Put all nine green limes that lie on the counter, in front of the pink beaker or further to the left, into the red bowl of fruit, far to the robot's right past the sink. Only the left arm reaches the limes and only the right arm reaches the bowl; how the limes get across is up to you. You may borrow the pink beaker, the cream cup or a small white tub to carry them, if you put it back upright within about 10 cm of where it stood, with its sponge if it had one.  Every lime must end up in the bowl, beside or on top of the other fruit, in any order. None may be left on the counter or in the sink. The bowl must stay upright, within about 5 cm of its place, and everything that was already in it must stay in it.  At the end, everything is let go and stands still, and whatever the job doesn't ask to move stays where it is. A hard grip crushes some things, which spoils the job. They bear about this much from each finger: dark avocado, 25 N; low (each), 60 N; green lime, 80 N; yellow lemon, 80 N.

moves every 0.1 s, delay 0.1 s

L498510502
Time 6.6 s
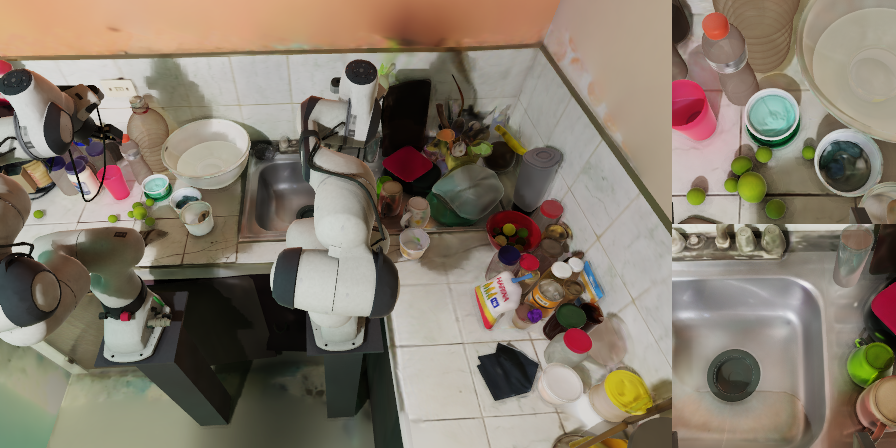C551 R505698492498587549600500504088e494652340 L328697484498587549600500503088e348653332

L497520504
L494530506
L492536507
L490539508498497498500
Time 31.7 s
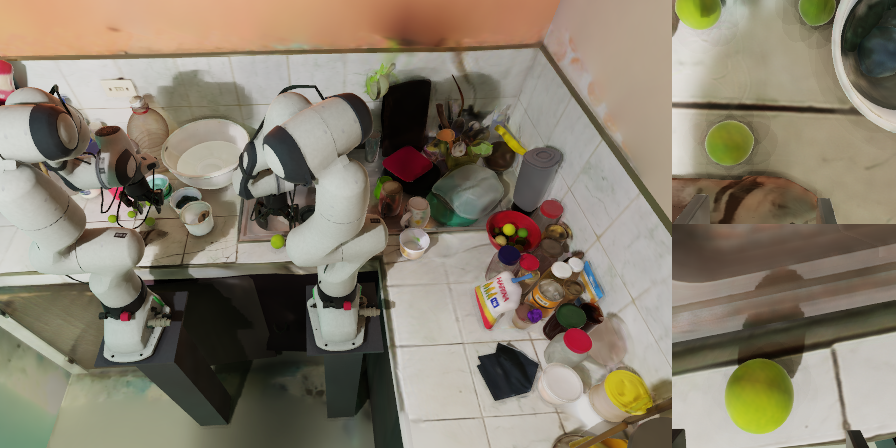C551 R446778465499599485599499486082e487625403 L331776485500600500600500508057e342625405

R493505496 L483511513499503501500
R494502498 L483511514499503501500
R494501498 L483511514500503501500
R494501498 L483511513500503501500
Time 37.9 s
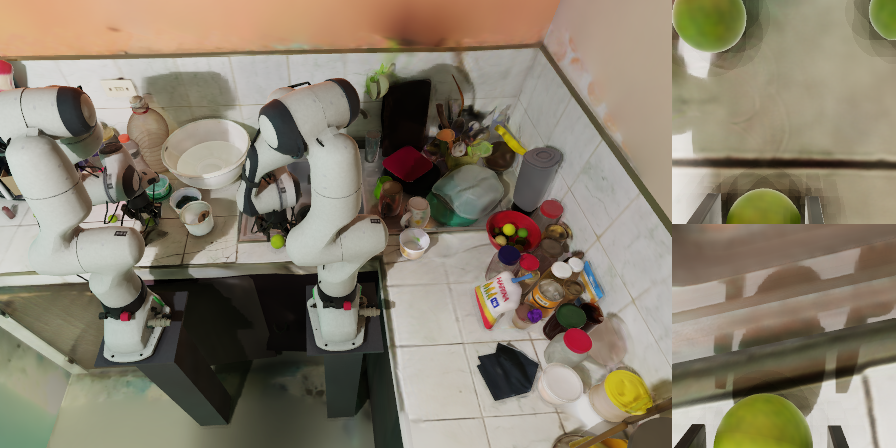C551 R445793464498599484599500484064e482629425 L323796489500600499600500504046e337633431

R501500499500500500460 L500497498500500500460
R501500499500500500460 L501498497500500500460
R501500499500500500460 L501499496500500500469
R500500499500500500460 L501500496500500500472
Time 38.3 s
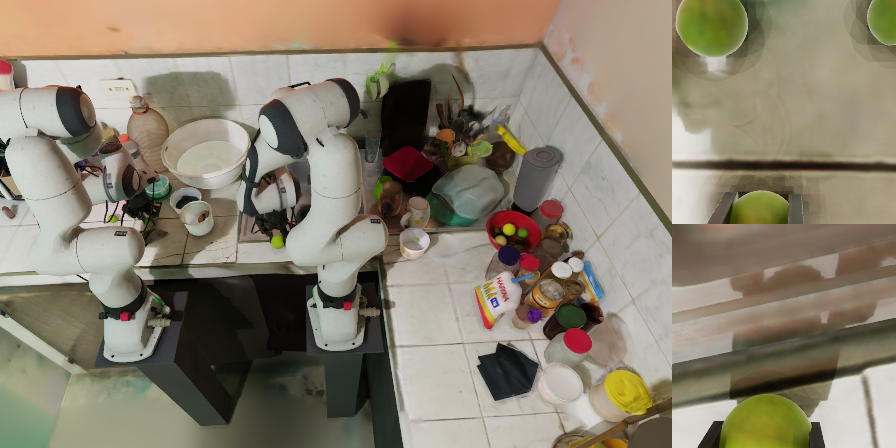C551 R445793464498599484599500484044e482629425 L323796489500600500600500504029e337633431

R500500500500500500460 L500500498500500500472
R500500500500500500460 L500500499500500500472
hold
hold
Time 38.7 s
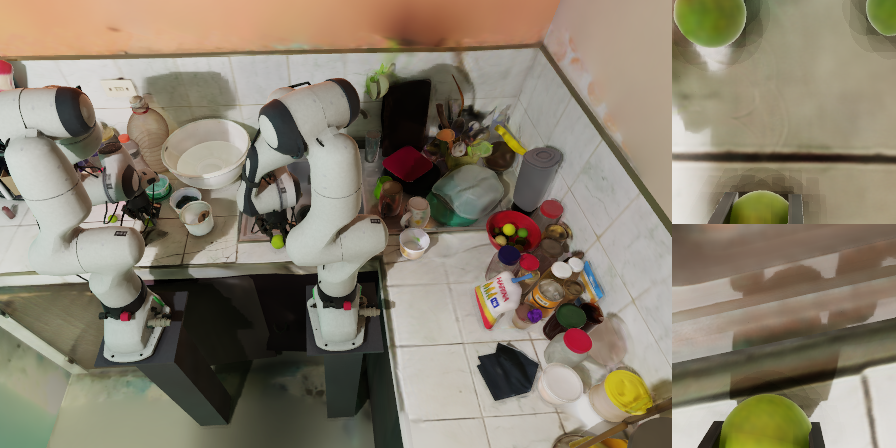C551 R445793464498599484599500484044e483628424 L324795489500600500600500504029e338631428

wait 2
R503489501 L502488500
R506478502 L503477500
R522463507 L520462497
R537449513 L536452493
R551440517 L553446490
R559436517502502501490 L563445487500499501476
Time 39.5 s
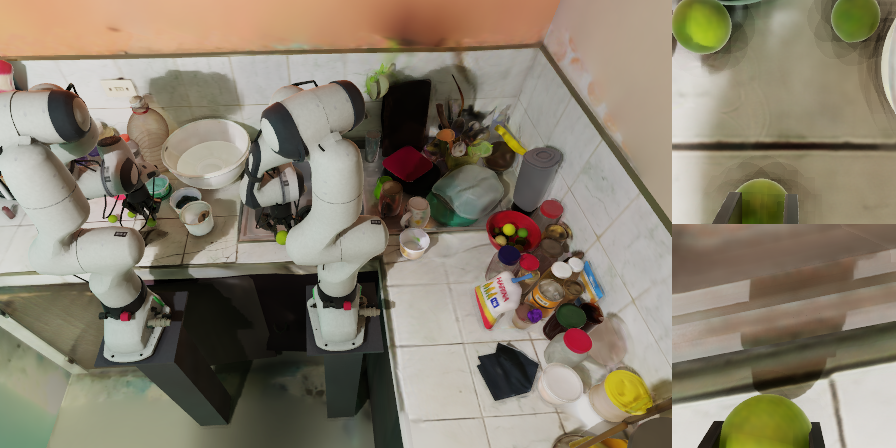C551 R453786468499598482599499485044e485626416 L331785489501600500600499503017e340628417

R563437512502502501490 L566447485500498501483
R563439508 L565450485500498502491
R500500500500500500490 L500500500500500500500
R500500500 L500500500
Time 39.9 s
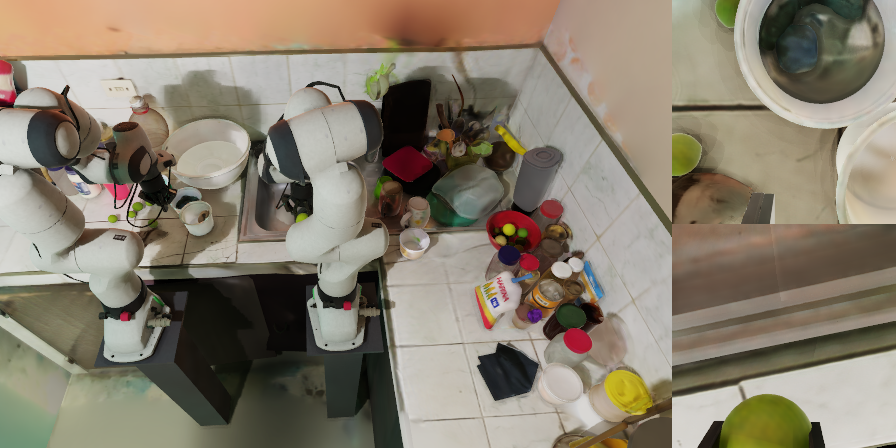C551 R470772473496599484598501483044e490624401 L348770486500600501600500501001e344624401

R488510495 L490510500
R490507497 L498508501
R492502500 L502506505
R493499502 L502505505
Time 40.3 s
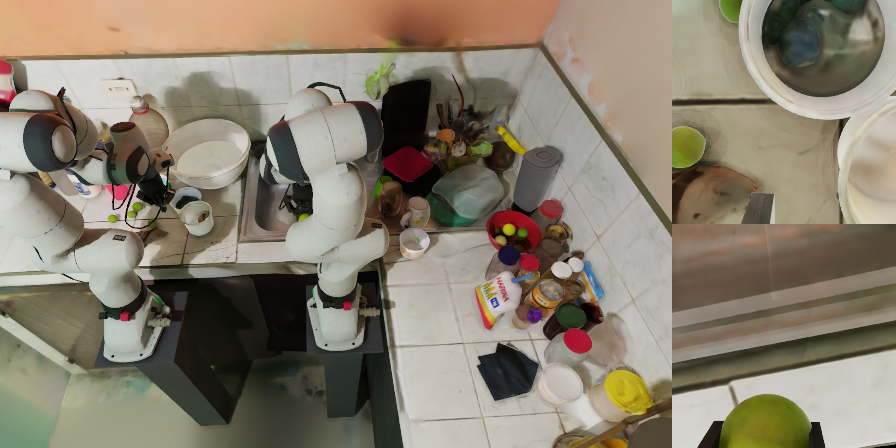C551 R469775471497598482599500485044e490624401 L345772484501600500600499502001e344624399

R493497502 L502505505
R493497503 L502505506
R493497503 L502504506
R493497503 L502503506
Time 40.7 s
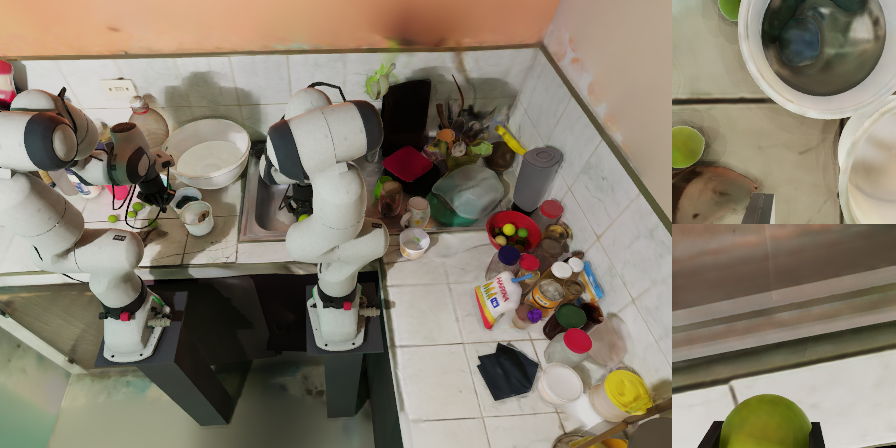C551 R469775471497598482599500485044e490624401 L345773485501600500600499502001e344624400

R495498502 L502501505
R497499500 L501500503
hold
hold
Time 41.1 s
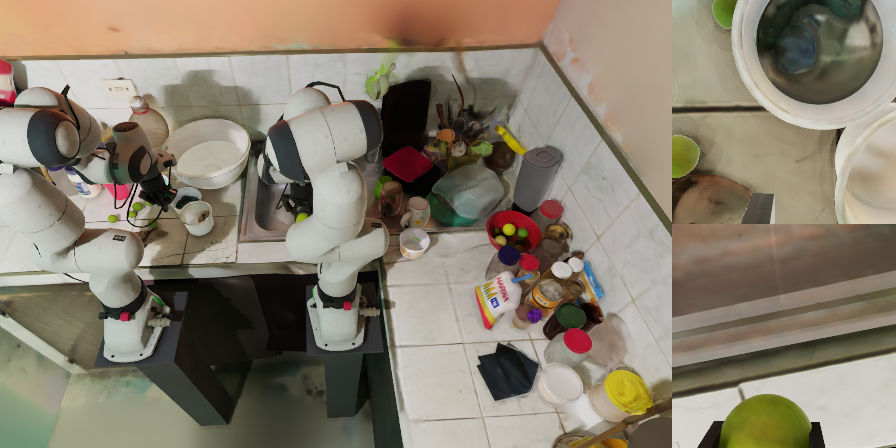C551 R467774472498599483599500484044e490624401 L346773486501600499600499501001e344624403

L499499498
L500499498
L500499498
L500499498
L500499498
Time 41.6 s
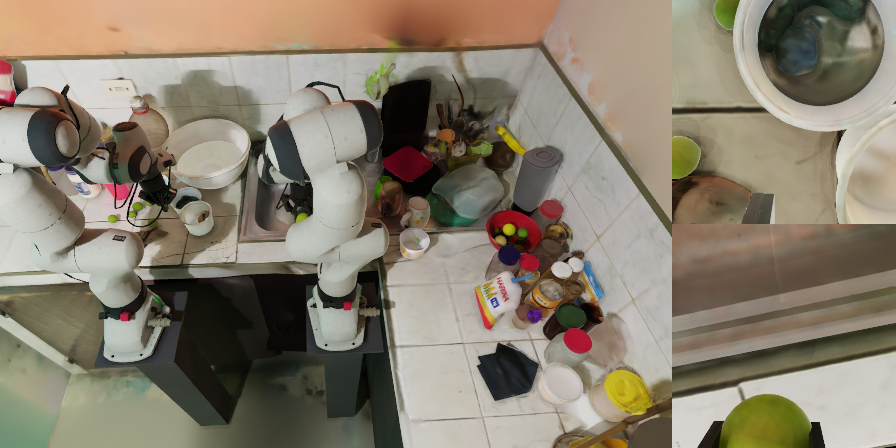C551 R467774472498598483599500484044e490624401 L346773486501600499600499502001e344624403

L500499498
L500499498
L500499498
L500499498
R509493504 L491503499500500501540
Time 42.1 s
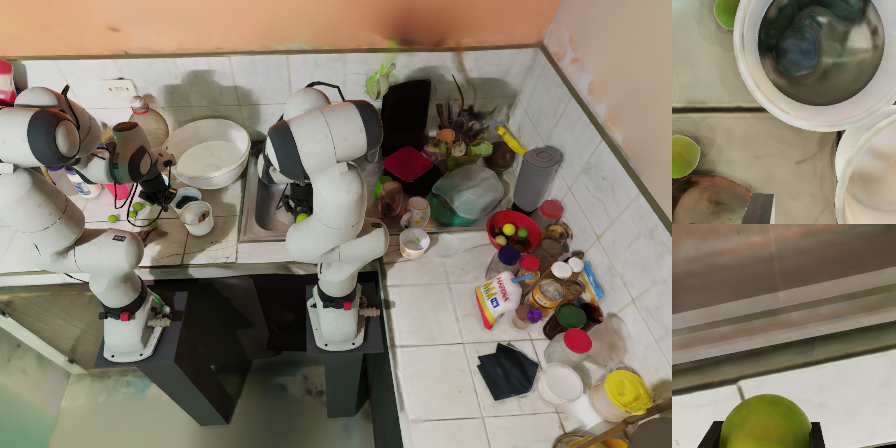C551 R467774472498598482599499484044e490624401 L346773486501600499600499502001e344624403

R518487508 L482508500500500501540
R530479511 L476510501500500501540
R541472513 L473513502500501501540
R547468513 L472515502500502501533
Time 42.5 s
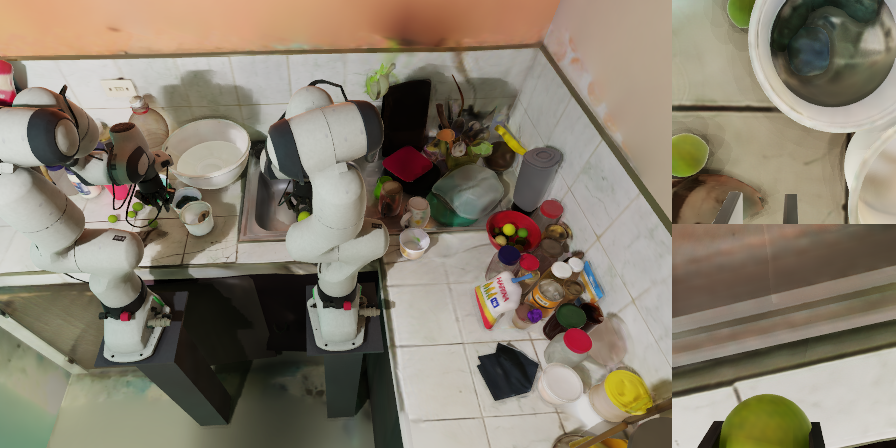C551 R472772474496598480598500481044e490624400 L342774486502600500600498506036e343624404

R550464511503497500490 L472516503499503502521
R549462508503497499490 L472516503499503502509
R549462506503497499490 L472516503499504502500
R538470503503497499490 L476513504499505502500
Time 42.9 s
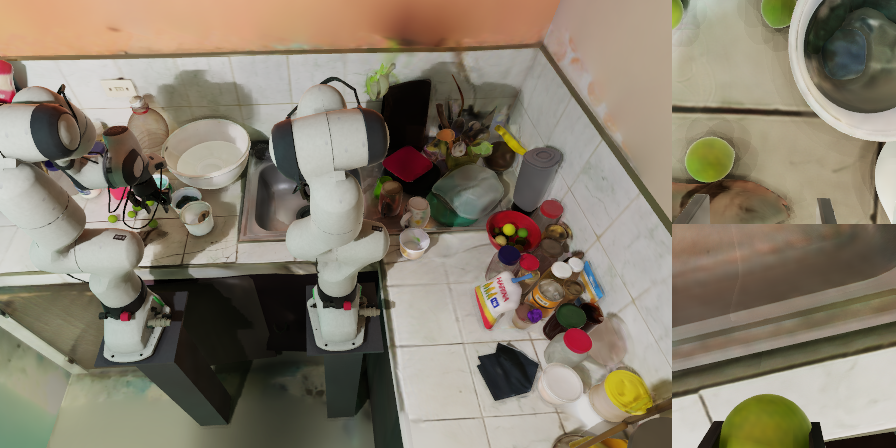C551 R484763478495598479598501480044e492624396 L337777486502600500600498508057e342625407

R538470502503496499490 L477514505499505502500
R540470500503496499490 L477515506499504502500
R545467500503496499490 L475516507499504502500
R537472500503497499490 L477515506499505502500
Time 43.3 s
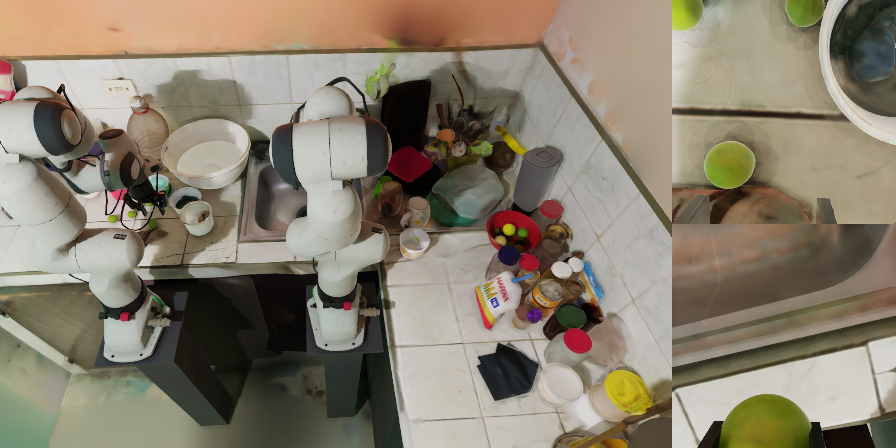C551 R494756480495598480598501480044e492625392 L333780486502600500600498508057e341625410

R538471499503499499490 L479521506499505502500
R540471498503501499490 L481526506499504502500
R534475497 L484525505498504502500
R535476496502502500490 L487530505498504502500
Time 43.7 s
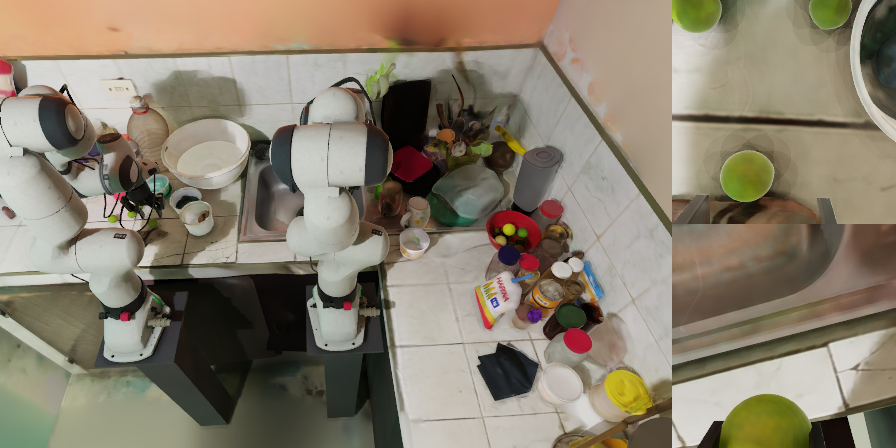C551 R503750481494598480597501477044e492625389 L330784486501600500600499509057e341627416

R536477495502504500490 L489533506498504502500
R539477495501506500490 L489533506499505501500
R542478494501507499490 L490533505498505501500
R543480494501508499490 L492527505498504501500
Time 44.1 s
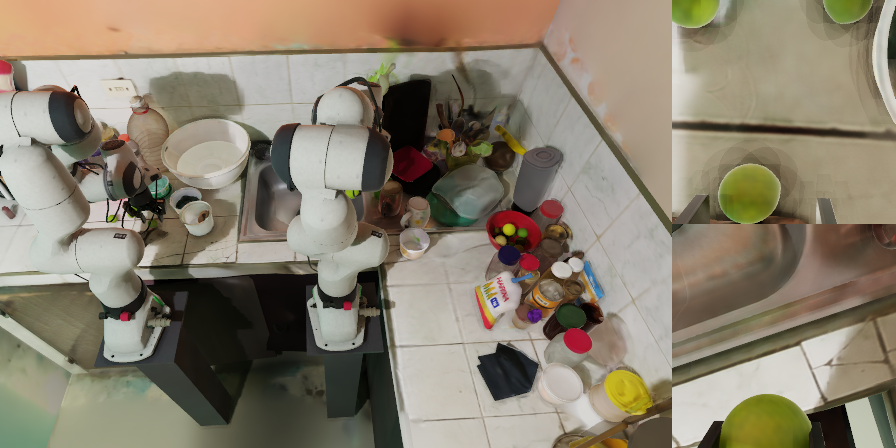C551 R512745481491598481595502468044e493625389 L329792486500600500600500508057e340629424

R543482493501509500490 L493521505499504500500
R543485493500511500490 L494514505499504500500
R544488493500512500490 L495509505500504500500
R544491493499513499490 L495506505500504500500
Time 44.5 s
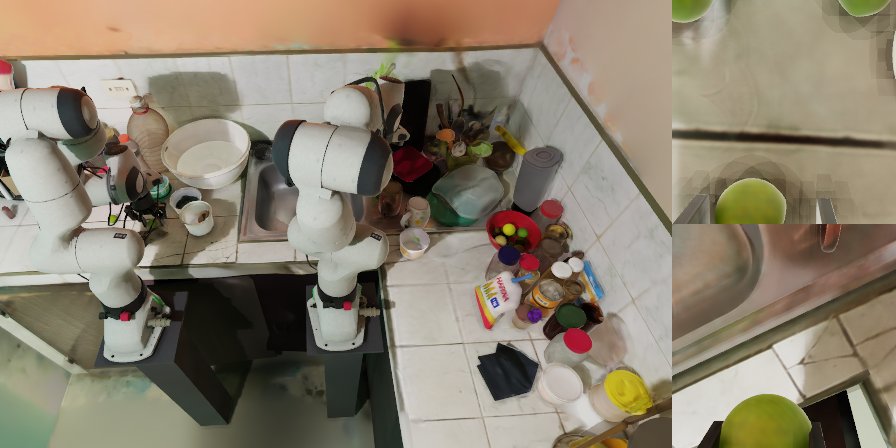C551 R524741480487598482590504456044e493625389 L328795486500600499600500508057e340632429

R544495493498513499490 L496506504500504500500
R544499493496514498490 L496506504500504500500
R544502494495515498490 L496506504499504500500
R545505494495516498490 L496506503499503500490
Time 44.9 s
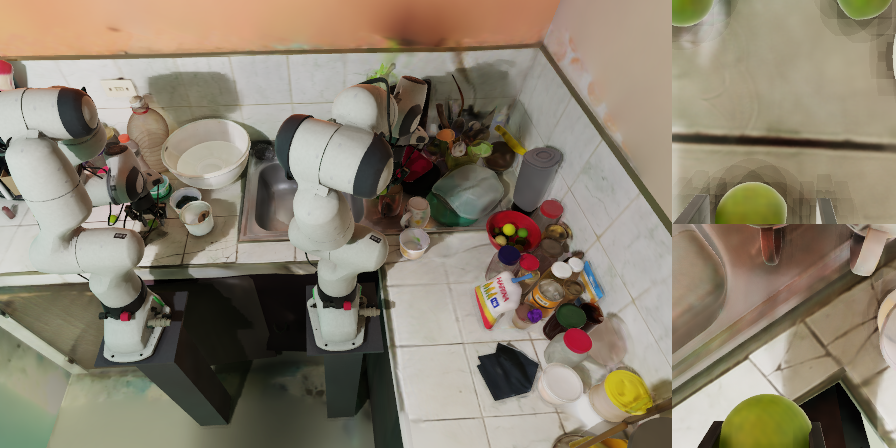C551 R535740478484597484582504442044e494625391 L328796487500600499600500507057e339632430

R545506494495516497490 L497505502499503500490
R545507493496516496490 L498503501500502500490
R545507492496516494490
R545507493497516493490 L500499500500501500460
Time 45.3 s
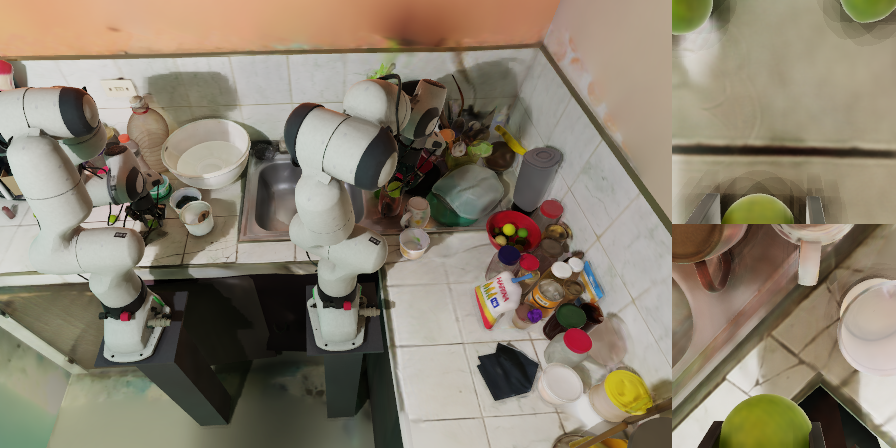C551 R546741476482597483570500428044e497624396 L327797487500600499600500505047e339633431

R546507493498516491490 L500498500500500500460
R546508494499516490490 L500498500500500500460
R546508493500516490490 L499500498500499500468
R546508493500516489490 L498500497499499500471
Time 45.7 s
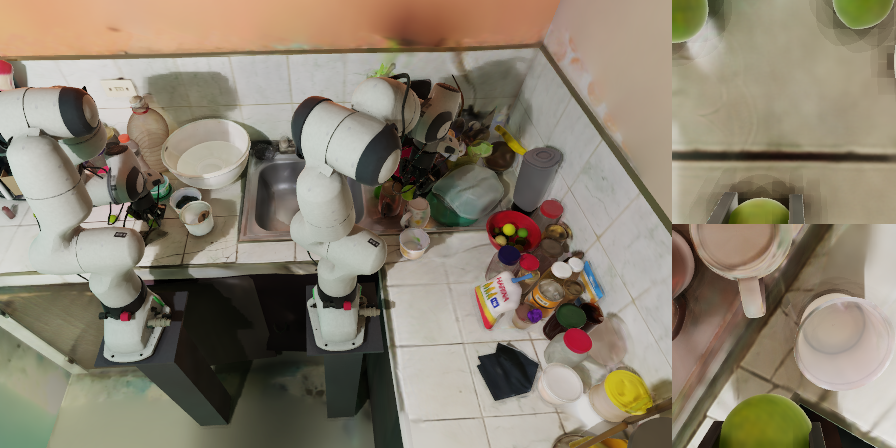C551 R558743474486598484555495417044e499624399 L327797488500600499600500504030e339633431

R546508492500516488490 L499500497499499500471
R546508492501516488490 L500488497499500500471
R546507493501516487490 L500476498
R542507493501514488490 L507463497
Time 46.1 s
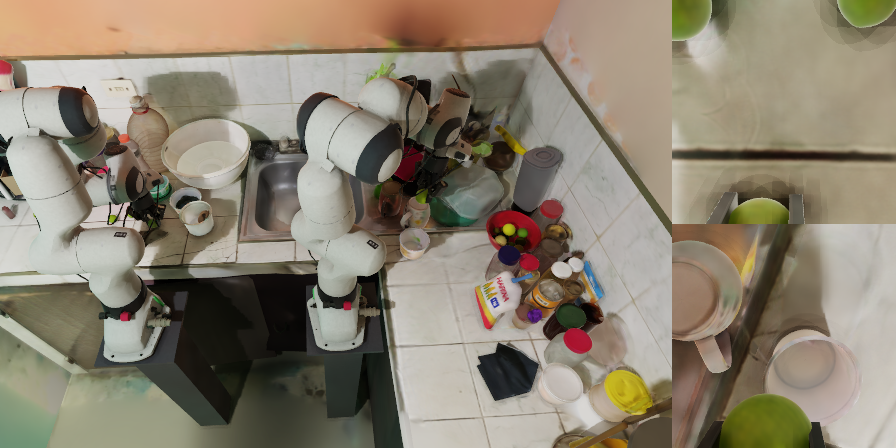C551 R570745472493599487538490408044e501624401 L327797487500600498600500504029e339632429

R538506493501512489490 L515451498
R535506494502511490490 L522444497
R527504495501507492490 L522453496502498500490
R527504495501507491490 L530458492502498500490
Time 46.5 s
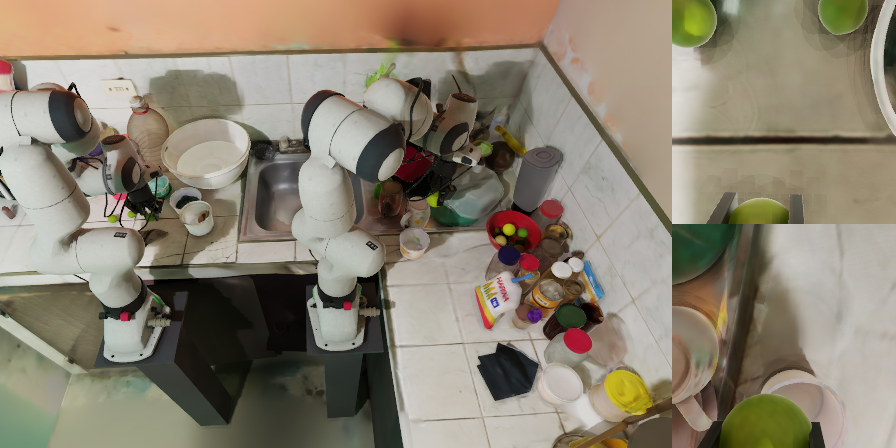C551 R578747470499599488525489404044e502624403 L330785489500600497600500503029e340628420

R529504494502507491490 L536463489
R532505494502508490490 L543464488
R527505494502507492490 L538469490
R532506492502508490490 L539469490
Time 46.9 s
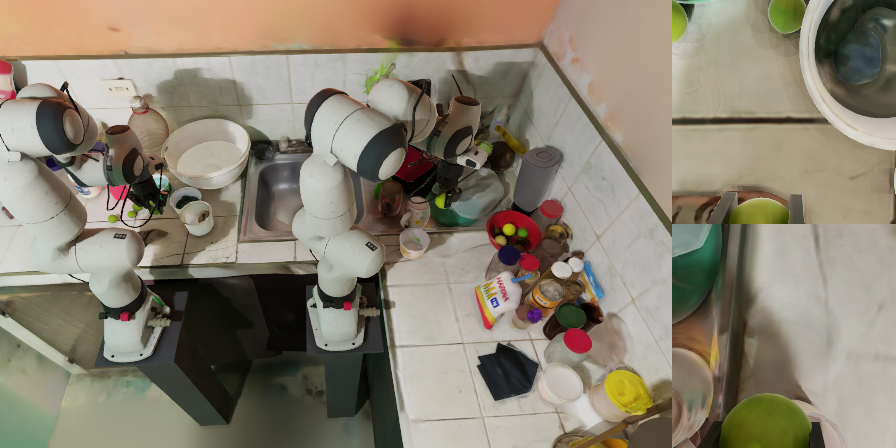C551 R585748469504599490516489402044e504624404 L339776487500600497600501502029e343625408

R538507492503510489490 L541470489502497500490
R535506493503509489490 L537475489501497500490
R539507491504510489490 L543477488501497499490
R544508491504511489490 L547478488501497499490
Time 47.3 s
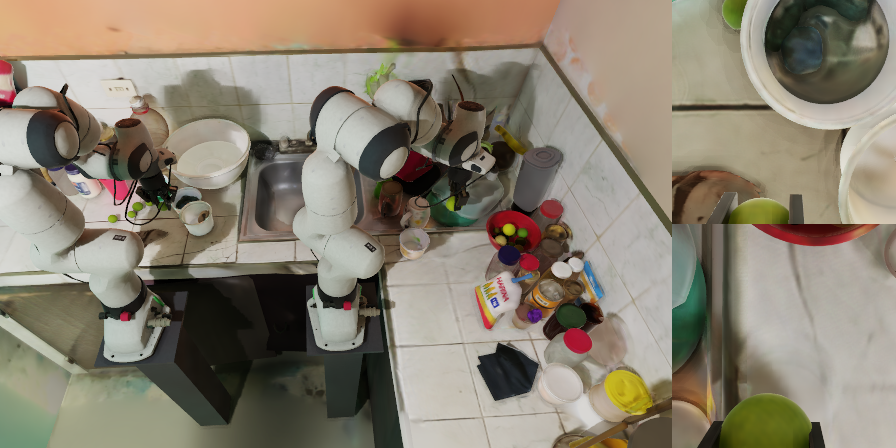C551 R595750467512599492504491400044e506625406 L347770486498600498600502502029e345624400

R535506493503508491490 L539483489501497498490
R538507493503508491490 L543485489501497497490
R543506495503508491490 L547487488501496497490
R536504496503506492490 L540489489501496497490
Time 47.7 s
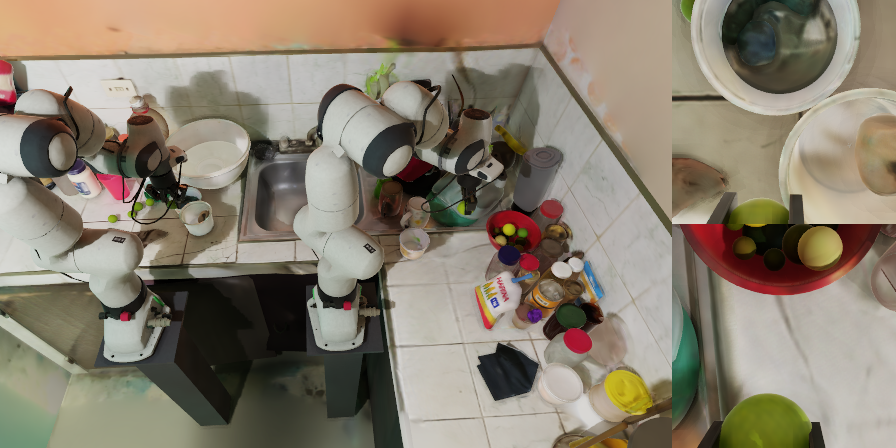C551 R604752465518598494492495400044e509625409 L357767485497600498600503502029e346624397

R541505495502505493490 L545491488501496497490
R545506495502504493490 L548492488500496497490
R537504497501503494490 L540492489500496497490
R541505497501501495490 L544494490500497497490
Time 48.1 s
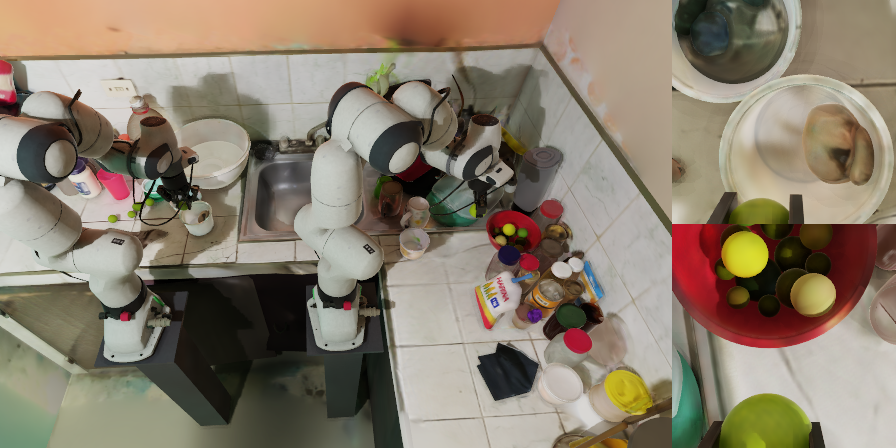C551 R615754464522597495486498401044e514627412 L368767482497600499600503502029e347624395

R544506498501500496490 L548496490500497497490
R536504500501499497490 L541496492500496497490
R528503500 L546499492500496497490
R520502502501497499490 L550503493500496497490
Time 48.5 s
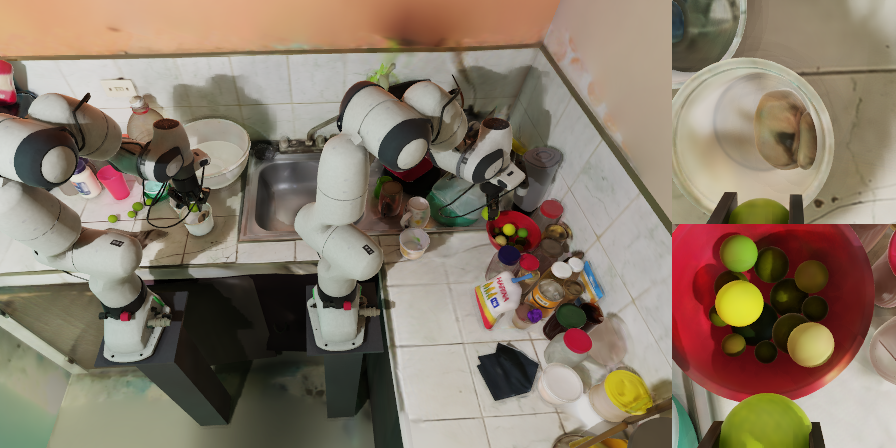C551 R624756462524597493484497401044e519629417 L376767480497600500600503502029e349624395

R513500503502497499490 L543503495499496497490
R509498502502497499490 L549506495499497497490
R507497501502497499490 L553508495499496496490
R506497501502497499490 L545507496499496496490
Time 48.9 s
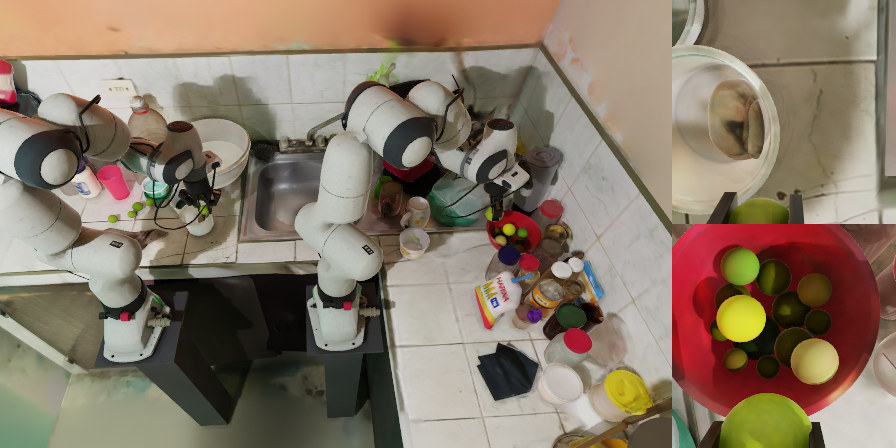C551 R626756463524597493484497401044e521630418 L386768479496600500600504502029e351624397

R505497501502497499490 L549508494499496496490
R505498501502497499490 L552509493499497497490
R504498500501498499490 L544506494499497497490
R503499500 L547507494499497497490
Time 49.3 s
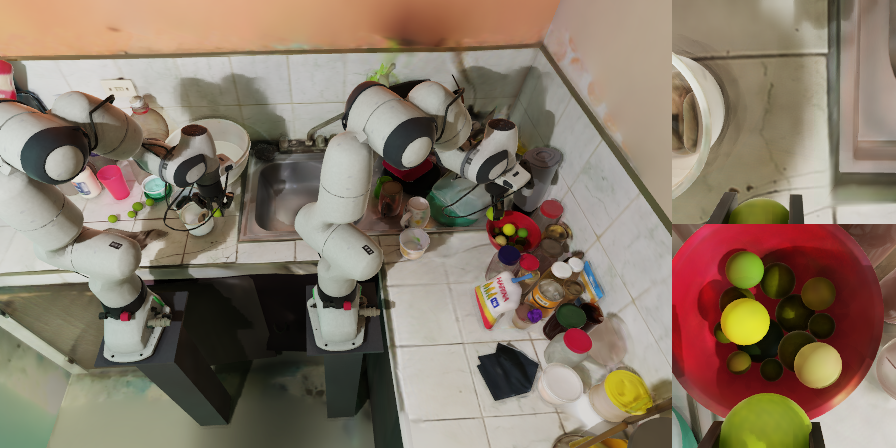C551 R627756463525597495485498401044e521630418 L397770477497600500600503502029e353625402

L550508494499497498490
L541507496499497498490
L545508495499498498490
L548509495
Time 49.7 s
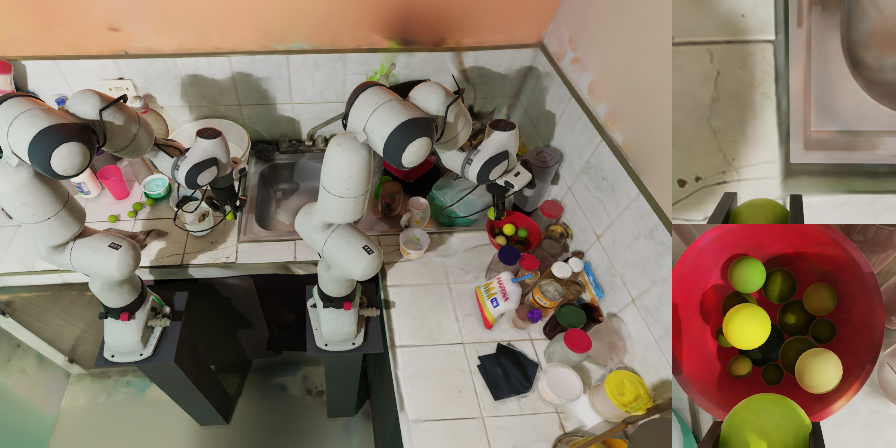C551 R627755463525597495486499401044e521630418 L407772475499600499600501503029e356626407

L540507496
L545508494
L549508494
L541506495
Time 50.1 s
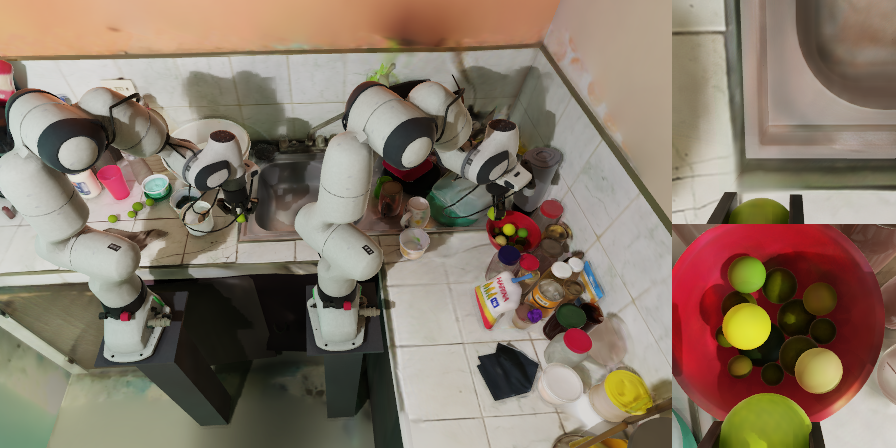C551 R627755463525597495486499401044e521630418 L417774474499600499600501503029e358627413

L546508494
L549509493
L541507494
L545508492
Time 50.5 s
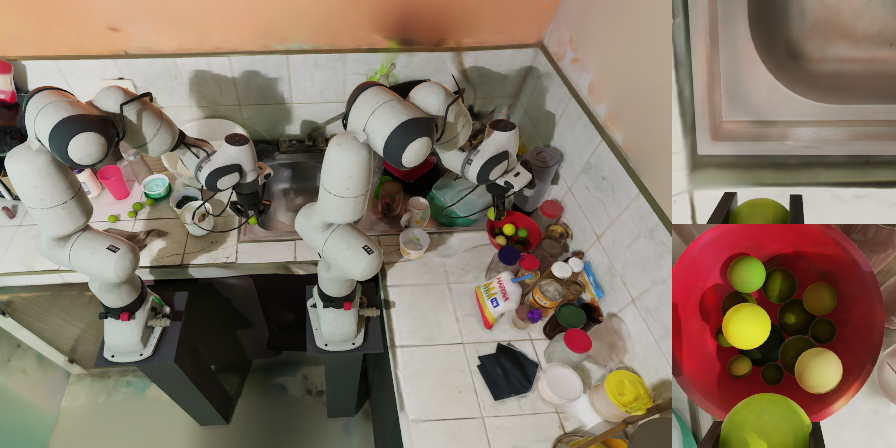C551 R627756463525597495486499401044e521630418 L427776473499600499600501503029e362630418

L548509492
L540507493
L545508492
L547509491
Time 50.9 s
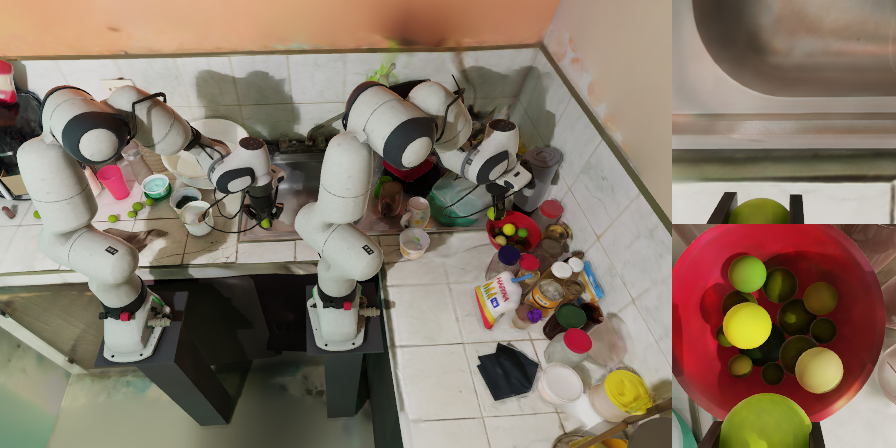C551 R627756463525597495486499401044e521630418 L437778471500600499600500502029e366632423

L539507493
L542508492
L544508492
L537506494500497501490
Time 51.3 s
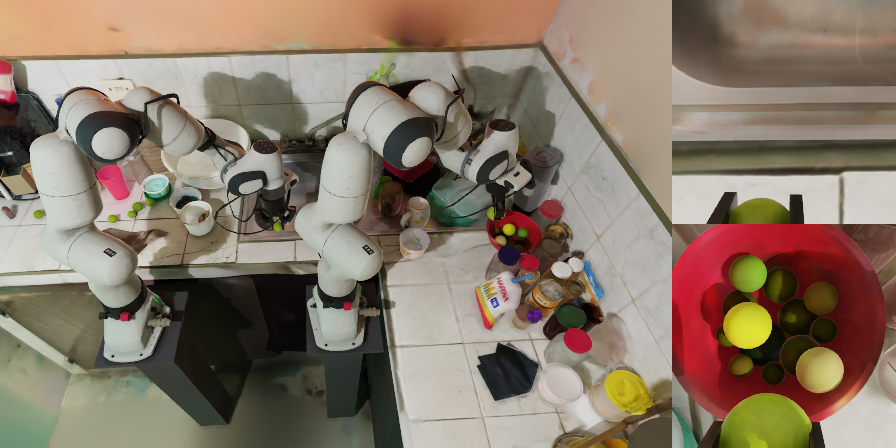C551 R627756463525597495486499401044e521630418 L448780470501600499600499503029e370636427

L537507493
L534507493
L533506493
L530505494
